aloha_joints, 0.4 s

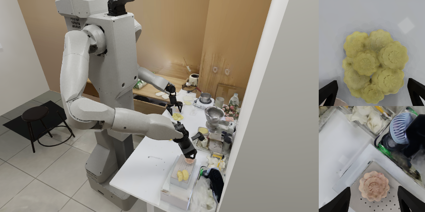R joints -63 -43 92 84 -67 -43 5, 643 -125 206, 28 32 -91, 74 -67 -1, 60. L joints -35 18 12 -102 -16 34 40, 291 378 32, 38 -19 -91, -44 -90 0, 89. Torso joints -100. Base. Camera 891 -837 1026, -44 70 -56, 84 54 0
[-0.603, 0.314, 0.215, -1.772, -0.273, 0.595, 0.701, 0.99, -1.093, -0.750, 1.602, 1.458, -1.167, -0.746, 0.081, 0.67, -0.100, 0.000, 0.000, 0.000]

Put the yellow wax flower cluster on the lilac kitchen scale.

[-0.603, 0.315, 0.215, -1.772, -0.273, 0.595, 0.701, 1.00, -1.101, -0.778, 1.597, 1.498, -1.179, -0.768, 0.074, 0.68, -0.100, 0.000, 0.000, 0.000]
